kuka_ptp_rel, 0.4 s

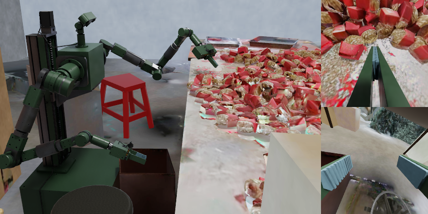R joints 69 -68 -83 -129 12 40 -7, 387 -393 -206, 93 1 -37, 13 -94 30, 86. L joints -150 -78 106 -88 -46 90 10, 733 292 88, 60 -52 -61, -65 -76 1, 0. Camera 610 -1712 537, -10 93 -34, 99 11 0

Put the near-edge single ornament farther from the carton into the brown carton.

R: GRIP(85.4)
L: PTP_REL {A1 -2.82, A2 0.30, A3 -0.81, A4 9.88, A5 -3.32, A6 -2.74, A7 8.23}
L: GRIP(54.3)
